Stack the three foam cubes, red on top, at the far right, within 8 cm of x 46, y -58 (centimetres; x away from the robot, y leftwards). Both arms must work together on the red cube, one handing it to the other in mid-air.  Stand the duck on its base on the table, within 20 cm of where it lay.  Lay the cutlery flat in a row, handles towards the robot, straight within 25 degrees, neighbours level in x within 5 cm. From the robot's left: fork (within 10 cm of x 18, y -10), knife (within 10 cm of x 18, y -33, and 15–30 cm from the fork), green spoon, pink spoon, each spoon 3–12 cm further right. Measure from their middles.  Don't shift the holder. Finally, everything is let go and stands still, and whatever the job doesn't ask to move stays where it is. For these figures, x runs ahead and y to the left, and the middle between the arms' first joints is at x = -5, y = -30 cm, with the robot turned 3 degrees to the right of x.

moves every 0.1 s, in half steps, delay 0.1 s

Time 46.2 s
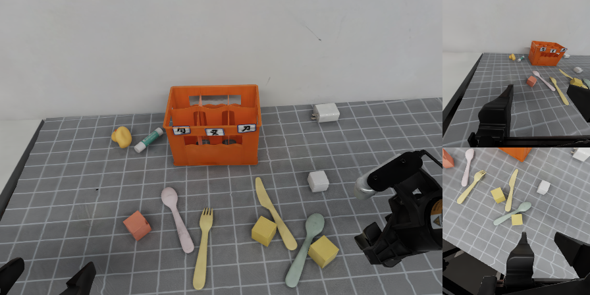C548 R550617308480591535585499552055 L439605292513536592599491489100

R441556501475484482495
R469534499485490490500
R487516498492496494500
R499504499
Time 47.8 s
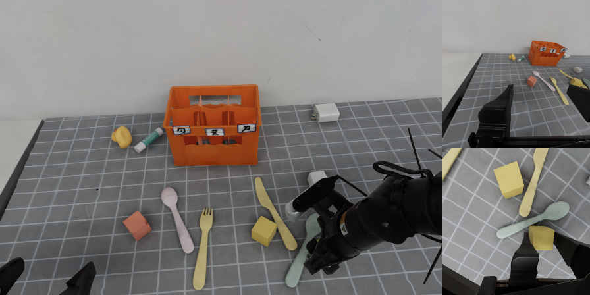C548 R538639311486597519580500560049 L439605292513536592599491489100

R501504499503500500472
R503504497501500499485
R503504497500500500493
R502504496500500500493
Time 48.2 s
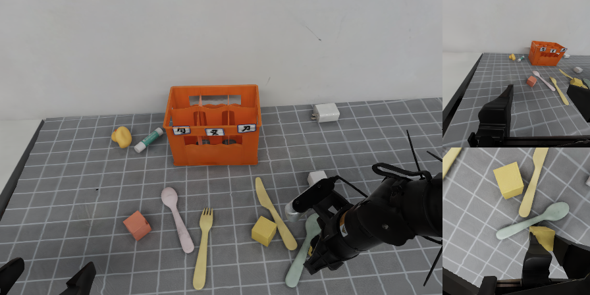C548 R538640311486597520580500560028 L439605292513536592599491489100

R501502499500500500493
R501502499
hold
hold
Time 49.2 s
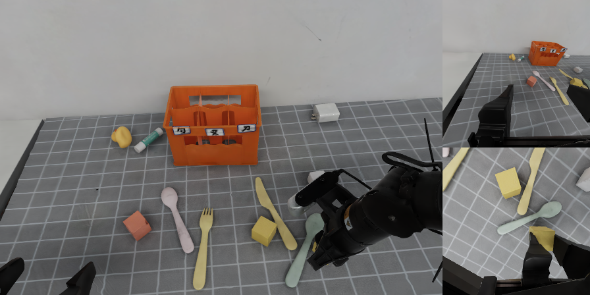C548 R539633313488597519581499558028 L439605292513536592599491489100

R515448635501530501500
R530478642500532500500
R542492642499532501500
R555498639499532501500
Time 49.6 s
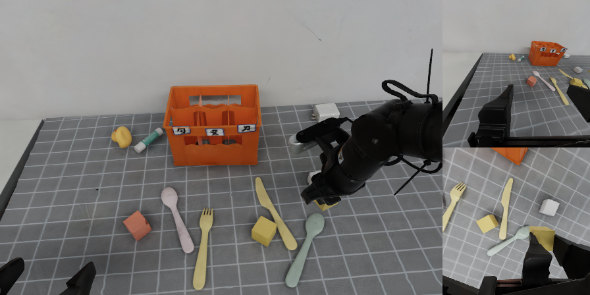C548 R542626335491597522590498544028 L439605292513536592599491489100

R563500636499532501500
R575504628499530501500
R583508622500530503500
R589514611500528503500
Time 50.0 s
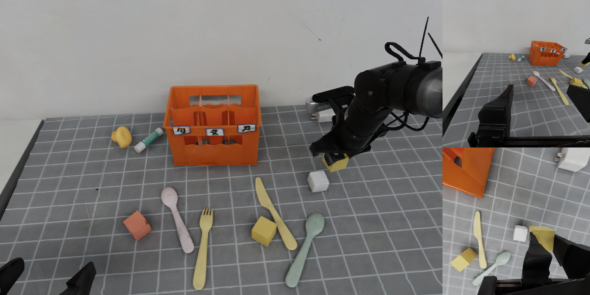C548 R552628357495597523596498527028 L439605292513536592599491489100

R594518601500526503500
R568536568501518501500
R542552538501510501500
R515548519
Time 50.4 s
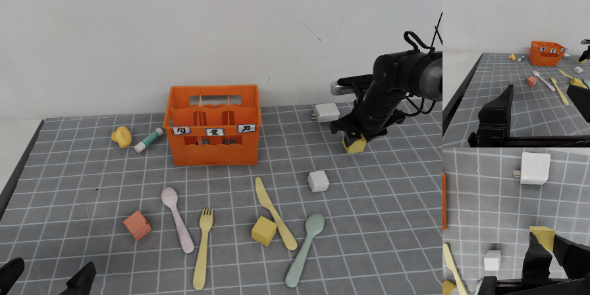C548 R567635371499597523599499513028 L439605292513536592599491489100

R501536513
R497516508
R496504507
R496504504501500501531
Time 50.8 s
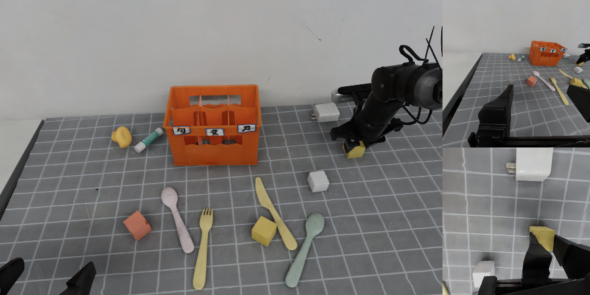C548 R568640373498597523599499512028 L439605292513536592599491489100

R496504501499500501531
R496502501499500501519
R497496503
R497492503
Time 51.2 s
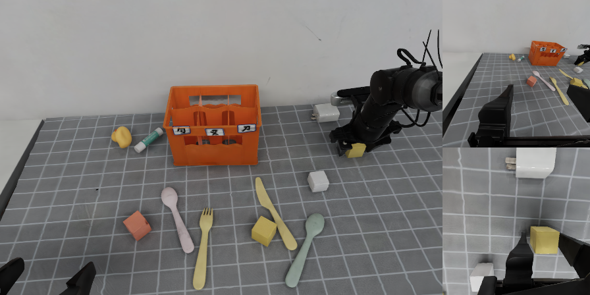C548 R568642373499597522599499512057 L439605292513536592599491489100

R497492503
R497492503
R497494503
R499494501
hold
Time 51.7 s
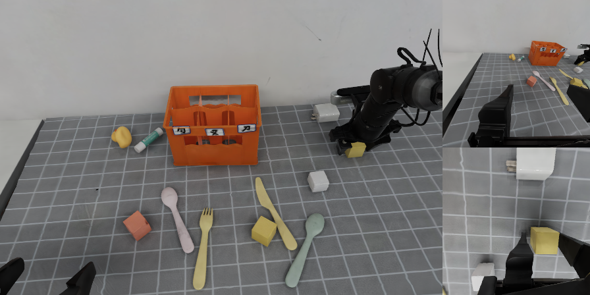C548 R568642373498597523599499512057 L439605292513536592599491489100

hold
hold
hold
R500470497
R500442494
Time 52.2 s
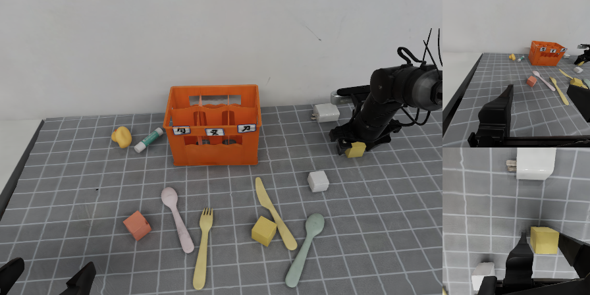C548 R568641373498597522599499512057 L439605292513536592599491489100

R474416481503492500500
R447404468504482502500
R409434448503468503500
R383472429500456503500
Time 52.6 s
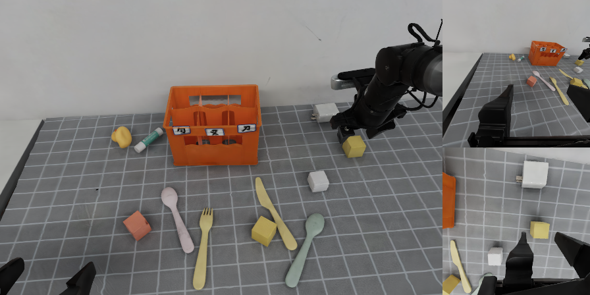C548 R563628371496597525598499517057 L439605292513536592599491489100

R373502411500450503500
R375510406503450503500
R382506402506450503495
R389502401507450504495
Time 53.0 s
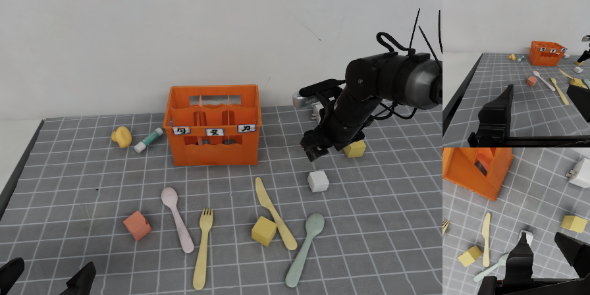C548 R542626356488597522590501544056 L439605292513536592599491489100

R399504391507450504495
R405506386507450504500
R417506381507450504500
R427506379507452504500
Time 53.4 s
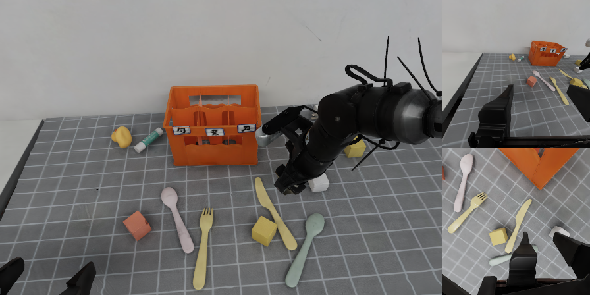C548 R525626337480596519573501568051 L439605292513536592599491489100

R447506398507460504500
R462506420507468504500
R480504456504482504500
R492504483503494503500
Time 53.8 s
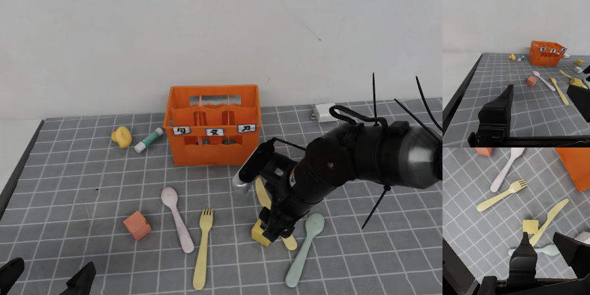C548 R515627320474595516555501584051 L439605292513536592599491489100

hold
hold
R503502500
R504502502
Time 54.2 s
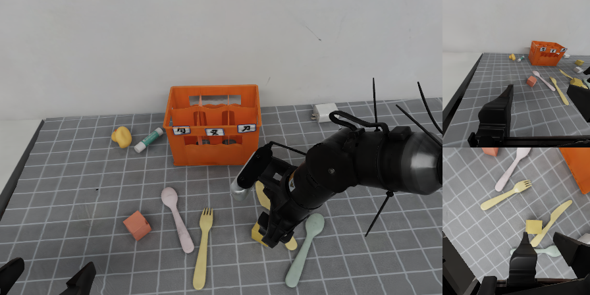C548 R515627319473595516553501585051 L439605292513536592599491489100

R504502502
hold
hold
hold
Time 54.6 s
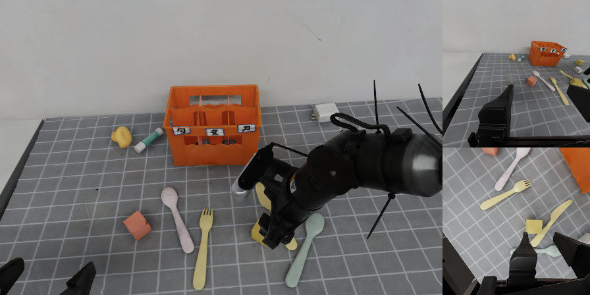C548 R515627319473595517553500584051 L439605292513536592599491489100

hold
R494524503
R490548507
R487566510
R488576508
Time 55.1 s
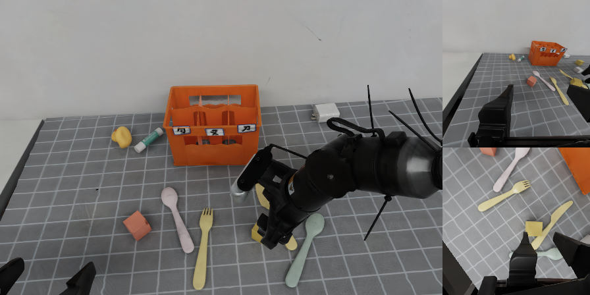C548 R514630320472594518554500584051 L439605292513536592599491489100

R490566504499502499500
R490556501
R494536500
R499522499
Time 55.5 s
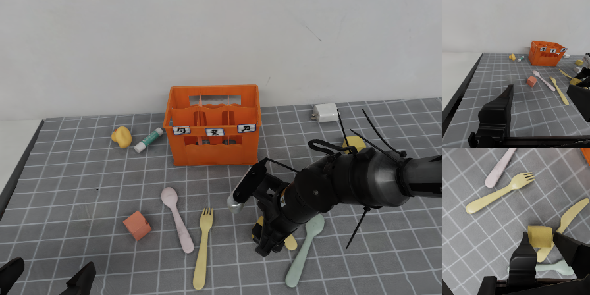C548 R513639322472594518555500584051 L439605292513536592599491489100

R500514497497500497469
R500512497497500497469
R500512497497500497483
R499512496497498497492
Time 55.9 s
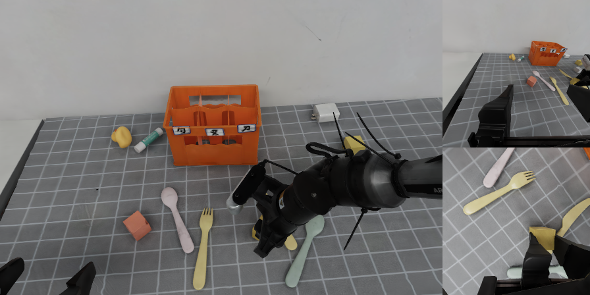C548 R513640322472594519555500583028 L439605292513536592599491489100

R500508497499498499492
R500506497499498499493
R500504497
R500504497
R500504497
R501504499
R501504499
R501504499
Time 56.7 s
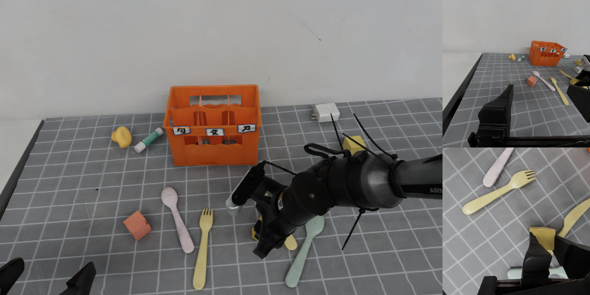C548 R512641322472594518555500584028 L439605292513536592599491489100

R503504497
R503502497
R503502497
R503502497
R501502499
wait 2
R504476496499500499504 L504498504490506510500
R507448496 L508496509478510518500
R524422522500512500500 L515494522465520530494
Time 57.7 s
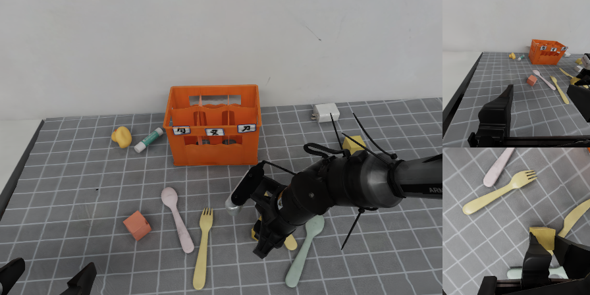C548 R513640321473595517554500584028 L439606292513539591599492489100

R537398556503524503500 L520490533457528539494
R553410602508540506500 L526500547454534538488
R540436586508532506500 L519502540467528526488
R551458595508536503500 L521512549465534525491
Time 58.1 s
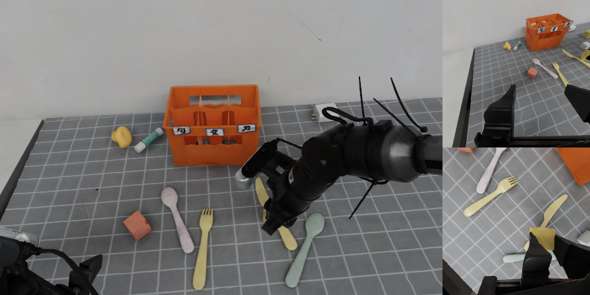C548 R519631328477596517564502577028 L442606297515562577596508475088

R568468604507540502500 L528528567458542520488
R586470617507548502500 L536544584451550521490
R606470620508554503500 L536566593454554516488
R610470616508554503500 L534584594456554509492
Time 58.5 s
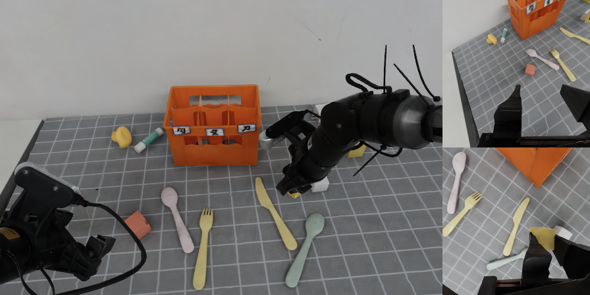C548 R530629343482596522580501560028 L446611308521581554586511450072

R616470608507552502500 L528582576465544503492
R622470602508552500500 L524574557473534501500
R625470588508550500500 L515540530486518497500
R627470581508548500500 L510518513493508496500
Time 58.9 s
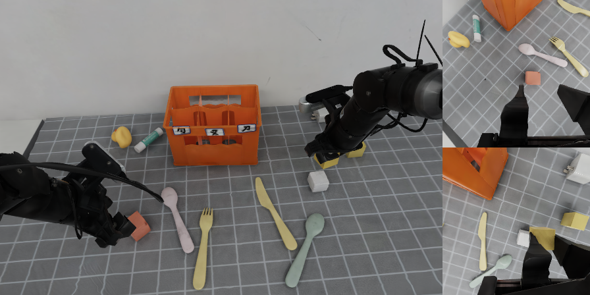C548 R549628359490596526594501535028 L449625320527591530571502429063

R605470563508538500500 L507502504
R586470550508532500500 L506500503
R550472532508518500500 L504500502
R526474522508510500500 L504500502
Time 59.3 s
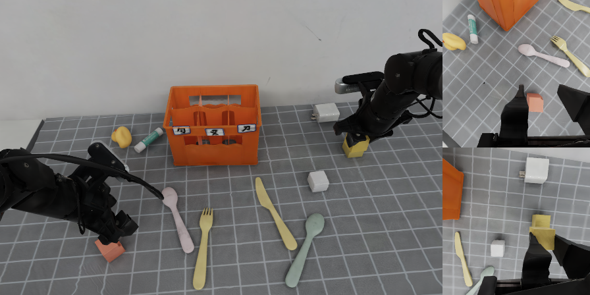C548 R565628367496596528599500515028 L450626321529591529569501428063

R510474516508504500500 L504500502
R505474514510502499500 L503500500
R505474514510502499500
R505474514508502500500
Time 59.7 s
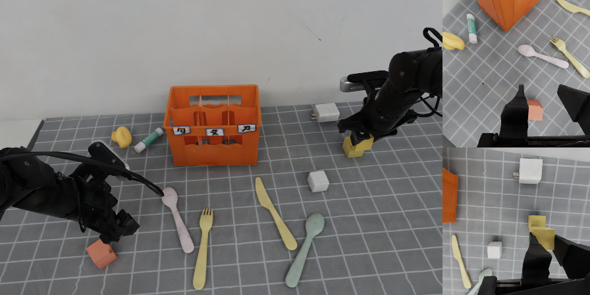C548 R567628367496596528599500513028 L450626321530591528570500428063

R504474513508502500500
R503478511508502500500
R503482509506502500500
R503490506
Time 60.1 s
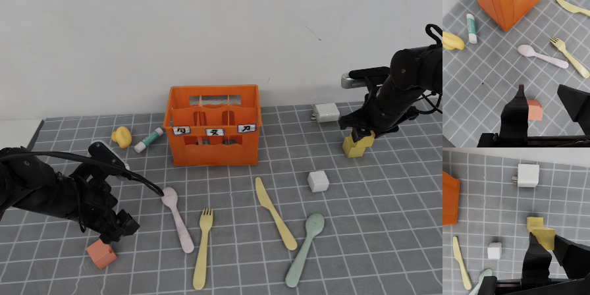C548 R567626368497595530599500512028 L450626321530591528570500428063

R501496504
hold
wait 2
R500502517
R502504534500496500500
